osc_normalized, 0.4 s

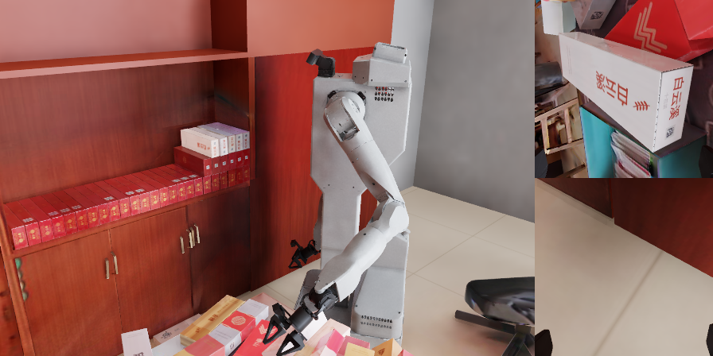R 291 -317 -237, 74 1 -67, 1 -100 0, 89. L 100 871 169, 59 57 -57, -39 -43 -82, 87. Base. Camera -183 1995 1138, 24 -91 -34, -97 -26 0

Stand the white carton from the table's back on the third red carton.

[0.000, 0.000, 0.000, 0.000, 0.000, 0.000, -0.98, -0.055, 0.078, -0.037, 0.034, 0.013, 0.013, -0.95, 0.000, 0.000, 0.000]
